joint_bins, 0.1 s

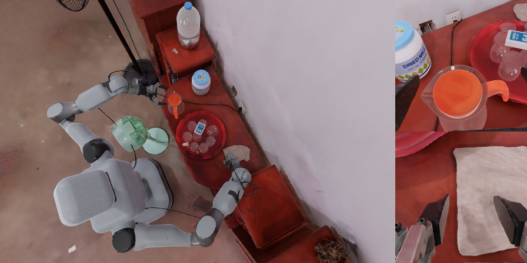R joints -149 -68 86 53 61 -13 -49, 653 -67 36, 13 41 -90, 99 -13 9, 50. L joints 127 -28 -101 -114 -63 34 35, 429 432 262, 76 -34 -55, -42 -91 -1, 100. Camera 397 -95 1366, 10 21 -97, 91 -41 0

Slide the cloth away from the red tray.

127 128 128 129 128 128 129 126 128 128 128 128 128 128 128 255
